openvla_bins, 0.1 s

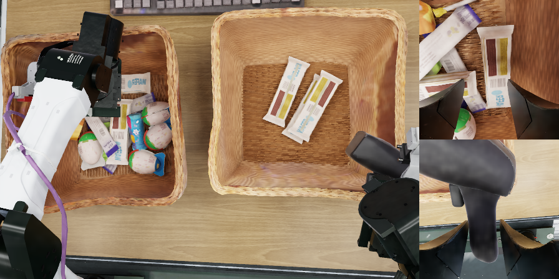R 245 104 592, 13 -37 92, 99 9 -11, 40. L -199 -97 835, -30 -4 95, 2 -100 -3, 56. Camera 855, -11 -3 -99

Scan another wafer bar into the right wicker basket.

128 128 128 128 128 128 0 128 128 128 128 128 128 170
